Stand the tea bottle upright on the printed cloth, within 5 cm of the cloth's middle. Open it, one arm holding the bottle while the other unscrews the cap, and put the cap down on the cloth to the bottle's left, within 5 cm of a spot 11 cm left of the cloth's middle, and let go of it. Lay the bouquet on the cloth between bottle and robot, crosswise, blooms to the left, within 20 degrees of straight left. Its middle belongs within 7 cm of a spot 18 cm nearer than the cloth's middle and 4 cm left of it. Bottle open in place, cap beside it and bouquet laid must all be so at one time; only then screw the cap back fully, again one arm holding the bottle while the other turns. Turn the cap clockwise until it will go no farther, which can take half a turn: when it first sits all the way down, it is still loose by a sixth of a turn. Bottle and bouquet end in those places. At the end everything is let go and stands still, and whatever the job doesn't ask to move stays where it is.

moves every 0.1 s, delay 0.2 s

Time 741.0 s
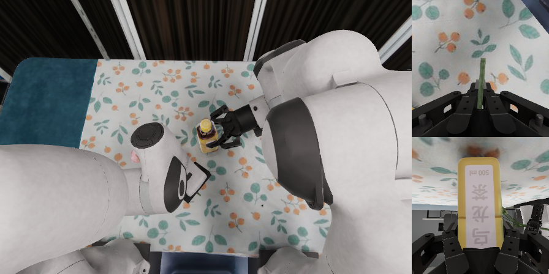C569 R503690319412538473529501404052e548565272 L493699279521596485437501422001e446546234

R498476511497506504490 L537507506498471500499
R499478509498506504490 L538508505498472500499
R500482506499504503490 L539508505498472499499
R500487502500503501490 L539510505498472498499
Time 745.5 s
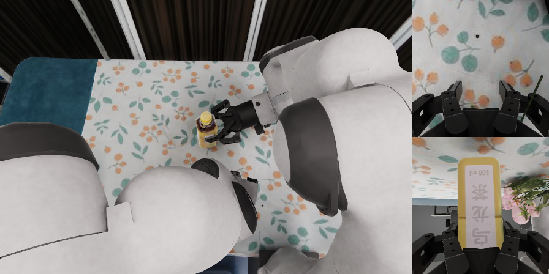C569 R502685322409535478524500403052e550563270 L527707273529596498472507404055e473554241

L524489492504504501500
L521491494504503501500
L517492495504502501500
L513493496504501500500
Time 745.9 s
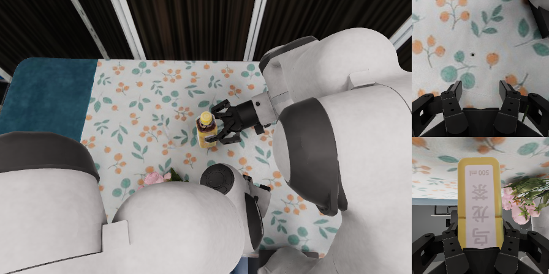C569 R502685322409535478524500403052e550563270 L534704270529596499465509407055e472553239

L512493496503501500500
L512493496503501500500
L512493496503501500500
L510494497
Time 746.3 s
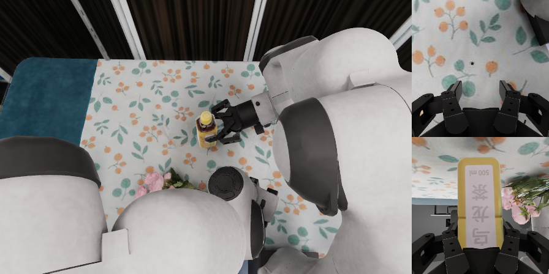C569 R502684322409535478524500403052e550563270 L538703268529596499461510408055e472553238

L507495499
L505496501
L503497502503499500500
L503497502503498500500
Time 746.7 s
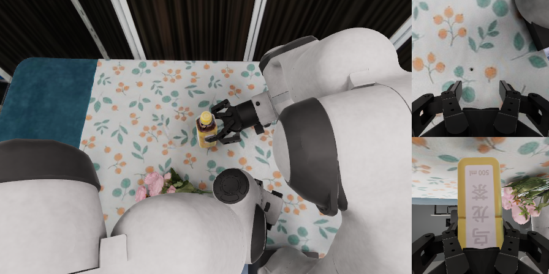C569 R502684322409535478524500403052e550563270 L540702267529596498460511409055e472553237

L503497502503498500500
L503497501
L502499500
L500500500
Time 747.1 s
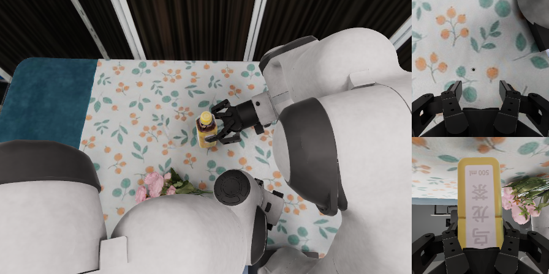C569 R502684322409535478524500403052e550563270 L540701267529596500461512409055e472553237

hold
hold
hold
R500504500 L497486504500501500500
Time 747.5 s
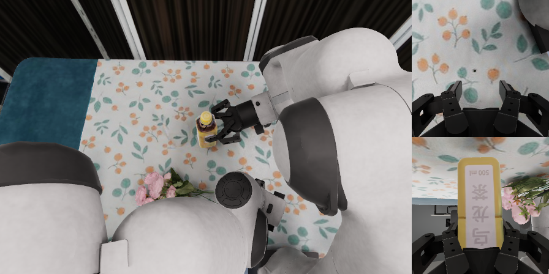C569 R502684322409535478524500403052e550563270 L541701267529596502461513409055e472553236

R500507500 L496472509500503500500
R500508500 L495471509
R500509500 L490463510499502500500
R500510500 L485460510498503500500
R499510501 L482457512498503501500
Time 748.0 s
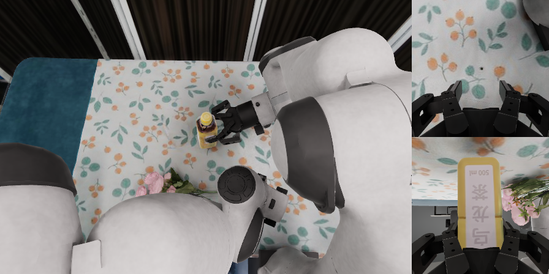C569 R503686322409535477524499403052e550564271 L541696271528596503459515410055e467551235

R499509501 L477457517499504502500
R498508502 L473459522499504503500
R498507502 L469461527499504504500
R497505502 L467464530499503504506
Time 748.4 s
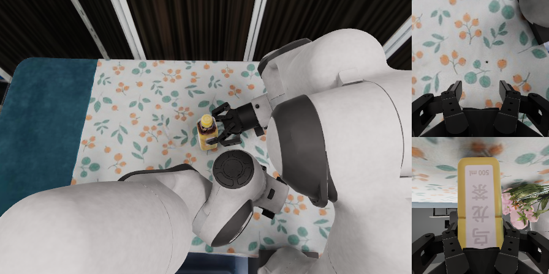C569 R503689321409535477525499403052e549565272 L538685275527596502456515411055e453547232

R497504502 L467466530500503504506
R497503503 L468468530500503505506
R496502503 L477477521500503504500
R496502503 L478477523500503504500
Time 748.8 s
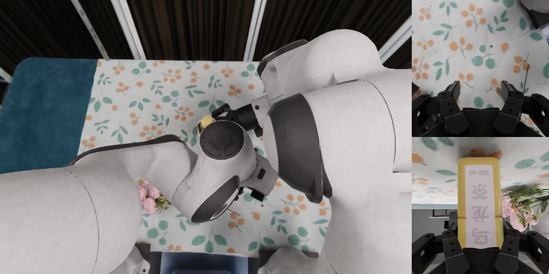C569 R503691321410536476525499403052e548566273 L529675283524597502453513413060e441545228

R496502502 L478475526500504504500
R496502502 L475472532500505505500
R496502501 L481476528499505504500
R496502502 L480476531499505504505
